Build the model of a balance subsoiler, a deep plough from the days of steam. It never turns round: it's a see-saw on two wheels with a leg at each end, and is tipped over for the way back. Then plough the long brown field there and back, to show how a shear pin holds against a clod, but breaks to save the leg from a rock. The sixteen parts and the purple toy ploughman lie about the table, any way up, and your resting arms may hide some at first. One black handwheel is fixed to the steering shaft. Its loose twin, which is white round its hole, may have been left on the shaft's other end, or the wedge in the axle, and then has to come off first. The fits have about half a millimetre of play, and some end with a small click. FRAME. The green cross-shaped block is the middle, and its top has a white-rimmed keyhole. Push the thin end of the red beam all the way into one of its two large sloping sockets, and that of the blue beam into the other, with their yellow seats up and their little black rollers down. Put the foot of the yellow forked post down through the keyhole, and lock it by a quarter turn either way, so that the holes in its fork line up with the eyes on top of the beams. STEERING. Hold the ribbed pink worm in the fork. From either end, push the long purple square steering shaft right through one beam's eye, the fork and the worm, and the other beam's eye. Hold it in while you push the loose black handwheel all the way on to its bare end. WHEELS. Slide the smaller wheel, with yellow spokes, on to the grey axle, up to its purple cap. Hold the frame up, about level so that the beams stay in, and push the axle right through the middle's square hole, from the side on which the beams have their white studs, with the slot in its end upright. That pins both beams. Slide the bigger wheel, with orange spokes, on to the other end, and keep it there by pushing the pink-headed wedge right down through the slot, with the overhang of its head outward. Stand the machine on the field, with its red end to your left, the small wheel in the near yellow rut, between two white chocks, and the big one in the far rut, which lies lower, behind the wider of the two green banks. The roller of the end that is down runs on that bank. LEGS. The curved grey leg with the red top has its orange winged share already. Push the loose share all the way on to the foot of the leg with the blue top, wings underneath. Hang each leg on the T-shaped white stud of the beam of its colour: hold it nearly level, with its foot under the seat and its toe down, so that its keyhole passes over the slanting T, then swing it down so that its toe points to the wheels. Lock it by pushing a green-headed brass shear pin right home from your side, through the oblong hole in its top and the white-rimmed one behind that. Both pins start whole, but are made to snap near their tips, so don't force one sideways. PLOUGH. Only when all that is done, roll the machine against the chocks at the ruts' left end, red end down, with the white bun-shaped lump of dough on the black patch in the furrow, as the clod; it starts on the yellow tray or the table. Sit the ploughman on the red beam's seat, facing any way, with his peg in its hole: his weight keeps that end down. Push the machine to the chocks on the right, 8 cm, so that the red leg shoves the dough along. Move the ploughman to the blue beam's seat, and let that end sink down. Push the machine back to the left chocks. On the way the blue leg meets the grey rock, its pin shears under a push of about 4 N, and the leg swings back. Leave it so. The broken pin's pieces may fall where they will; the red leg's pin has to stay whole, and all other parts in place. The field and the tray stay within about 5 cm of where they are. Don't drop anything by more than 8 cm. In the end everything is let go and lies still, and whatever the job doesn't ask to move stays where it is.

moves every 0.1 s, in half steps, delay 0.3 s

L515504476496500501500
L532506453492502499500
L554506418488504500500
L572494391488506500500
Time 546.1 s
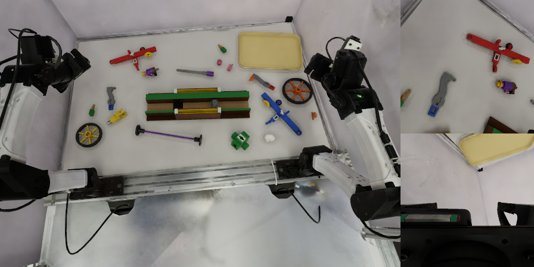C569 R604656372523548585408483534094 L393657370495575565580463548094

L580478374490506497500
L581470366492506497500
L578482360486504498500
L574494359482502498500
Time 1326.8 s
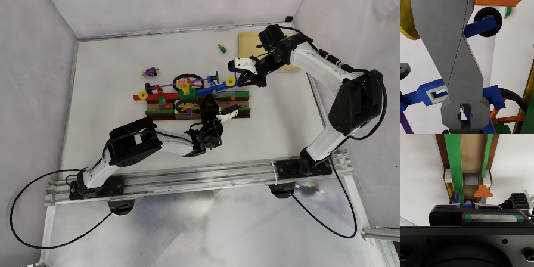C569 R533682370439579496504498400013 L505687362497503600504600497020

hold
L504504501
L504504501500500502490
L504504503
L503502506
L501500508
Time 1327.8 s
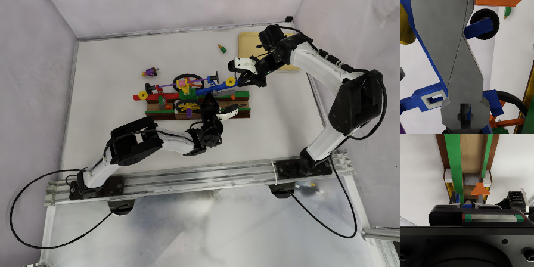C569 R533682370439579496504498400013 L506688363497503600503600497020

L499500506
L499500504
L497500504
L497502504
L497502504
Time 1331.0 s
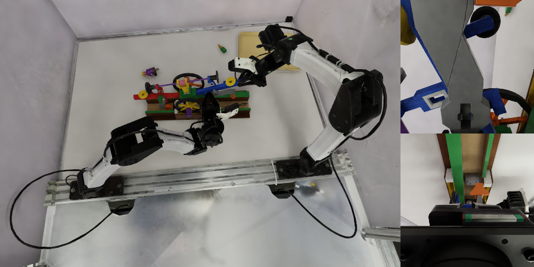C569 R533682370439579497504499400013 L505688364495503600501600497020

L493500495498496518490
L493500495499496510490
L493502495500496498490
L491502495500496486490
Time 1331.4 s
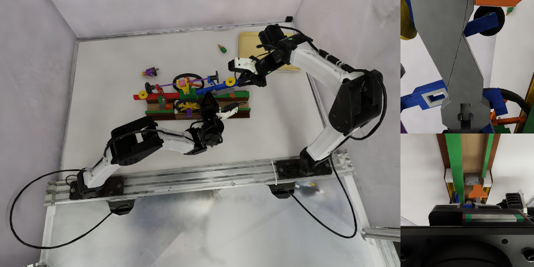C569 R533682370439579497504499400013 L505688364494502600502600498020

L491502495501496478490
L493502495501496492490
L496500497499498508490
L496500497499498508490
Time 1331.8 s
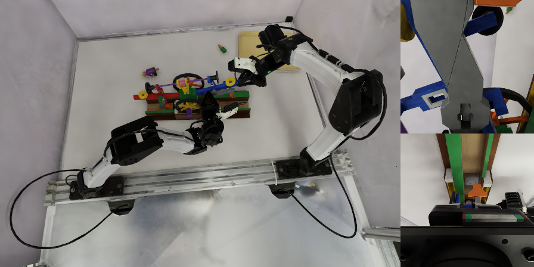C569 R533682370439579497504499400013 L505688364494503600502600498020

L498500498500500502490
L498500498
L497502496
L497502496
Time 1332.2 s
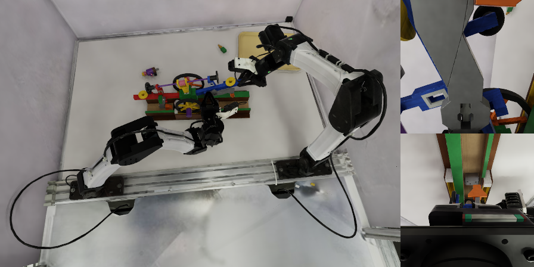C569 R533682370439579497504499400013 L505688364494503600503600498020

L497502494
L497502494
L497502494
L497502496
L497502496
L500500500
L501498504502502498490
L503498506
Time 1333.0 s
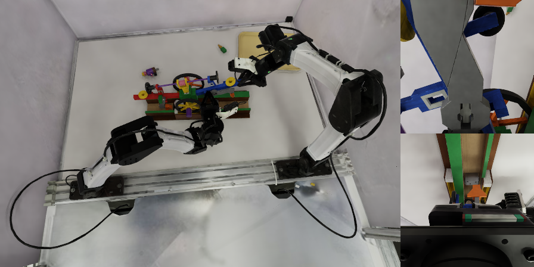C569 R533682370439579497504499400013 L505688365494503600503600498020

L503498508
L504498512
L502498514
L502500512
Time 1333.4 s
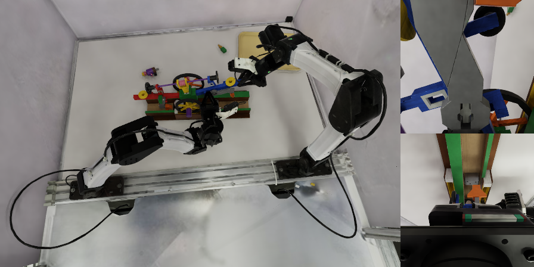C569 R533682370439579497504499400013 L505688365494502600504600498020

L501500510
L501502508
L503500508
L503500508
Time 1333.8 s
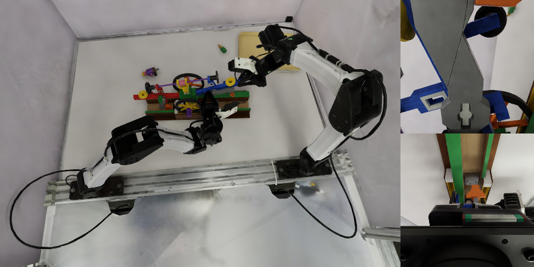C569 R533682370439579497504499400013 L505688365495502600505600498020

L501500508
L503500508
L503500508
L503500506
L503500504
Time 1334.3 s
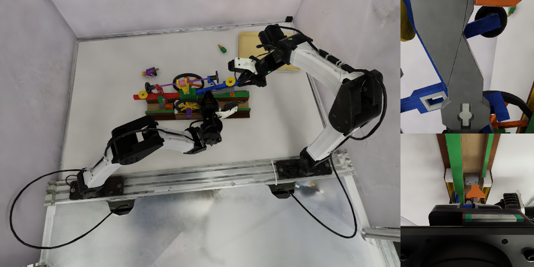C569 R533682370439579497504499400013 L505688365495502600505600499020

hold
hold
hold
hold
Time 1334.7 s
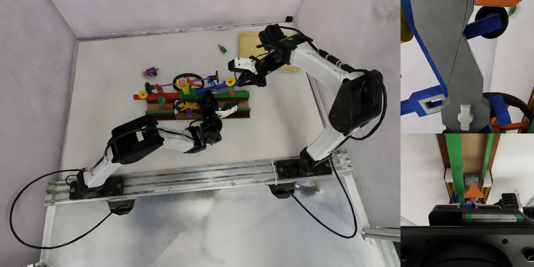C569 R533682370439579497504499400013 L505688366495502600505600499020

hold
L504500499
L506500499498504500490
L506500501
L508500503
L508500503
L508500503500506500490
L506500503
L508500503500506500490
L508500503500506500490
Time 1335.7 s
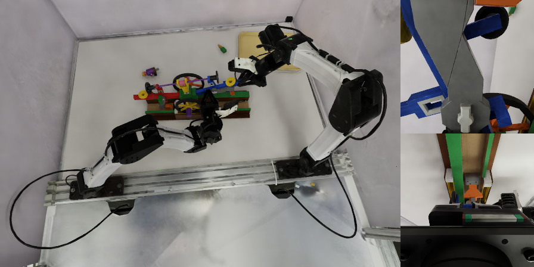C569 R533682370439579497504499400013 L505688366495502600505600498020

L506500503
L506500503
L506500503
L506500503
L504500501
L512486496499504506490
L519472491500504512490
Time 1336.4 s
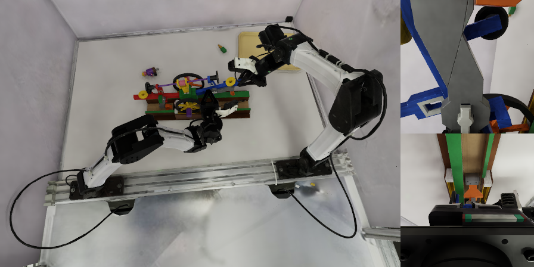C569 R533682370439579497504499400013 L505688367495502600505600498020

L519472489499504522490
L519470489498504531490
L518470487499504538490
L518470487498504543490
L520470487498506545490
L520470487498506545490
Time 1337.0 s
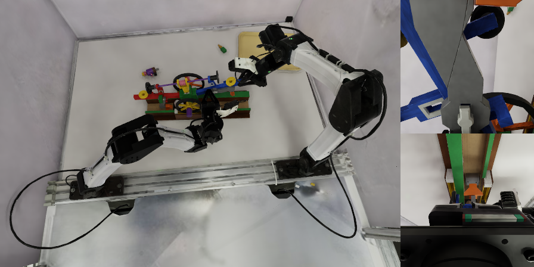C569 R534682371439579497504499400013 L505687367494502600495600498020

L519476491497508539490
L515484494496508533490
L514490496498508527490
L512496498495508525490
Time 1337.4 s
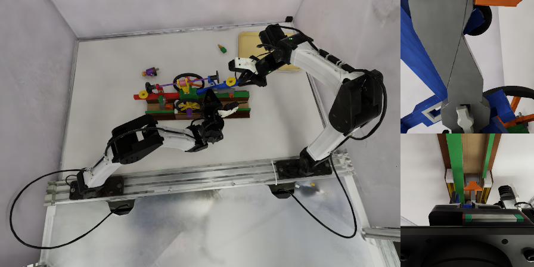C569 R534682371439579497504499400013 L505686367493502600479598497020

L510500501495508525490
L510502499496508519490
L510502499496508517490
L510502499496508515490
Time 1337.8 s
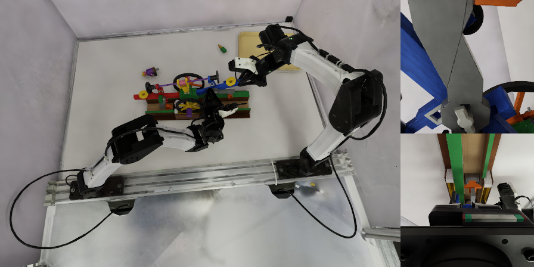C569 R534682371439579497504499400013 L505686367493501600470595496020

L510502499496508513490
L510502499496508513490
L510502499496508513490
L510502499495508511490
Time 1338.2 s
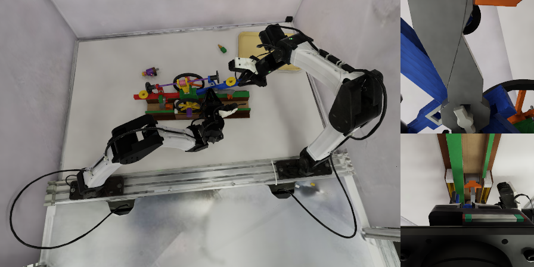C569 R534682371439579497504499400013 L505686367493501600467594496020

L510502499496508513490
L511498492497508506514
L510494485498506502500
L512492484498506502510
L515486480498506502500
L517480480498506500507
L519476479500506500508
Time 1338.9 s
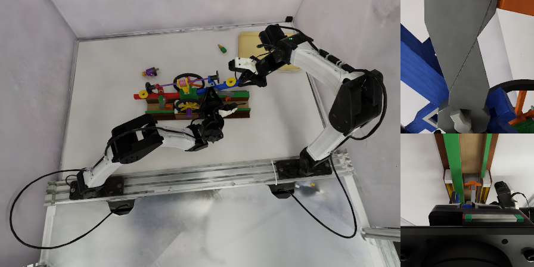C569 R534682370439579496503497400013 L505686367493502600466594496032

L516482472498506502514
L510490466497506504509
L510490454497506506506
L508494442497506506500
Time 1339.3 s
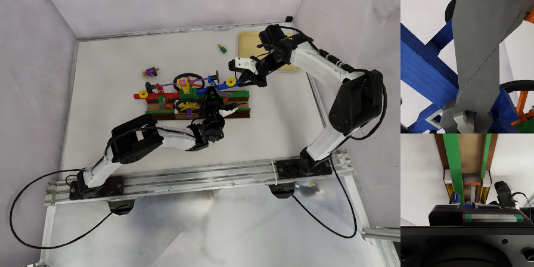C569 R534682370439579496503497400013 L506685367493502600466594496040

L514490425497508504500
L517488415497510504500
L509470432496516503495
L504452455496522501495
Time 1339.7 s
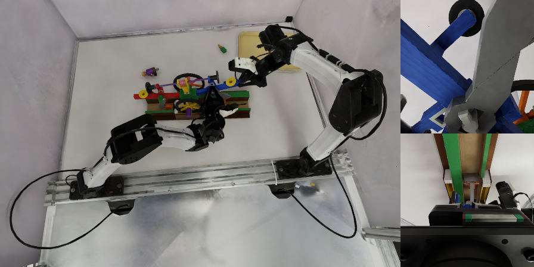C569 R534682370439579496503497400013 L506685366493502600464593496046

L493430475492542499489
L495418480488562498492
L489432479482580502488
L493450475478590505492
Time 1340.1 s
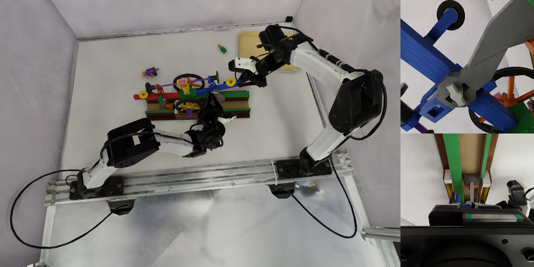C569 R534682370439579496504498400013 L504684360498505600459591495039

L502480469474596503489
L509502464472598504493
L513514464470596502495
L513518458470594500500
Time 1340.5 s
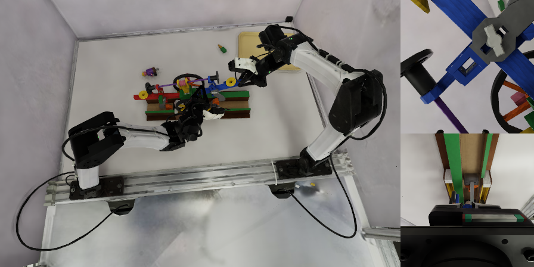C569 R534682370439579496504498400013 L497675363522512597458591499026

L514502454475590495500
L517488447479586491500
L512488442483572492500
L504488443487560492500
